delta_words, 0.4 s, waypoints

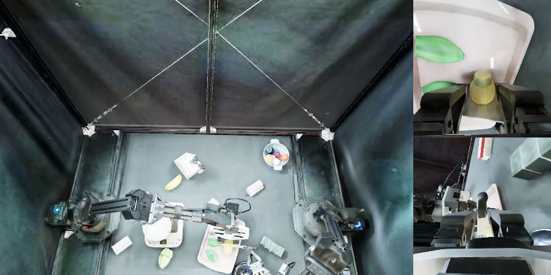R 181 1178 102, -27 31 91, 29 93 -23, 14. L 109 1231 141, 8 98 -17, 98 -11 -15, 33. Camera 1254, 1 89 45, 100 -1 0

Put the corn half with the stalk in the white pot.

R left 1 down 2 near 5 tipaway 0 close 14 L left 14 up 57 away 26 tipaway 0 close 8
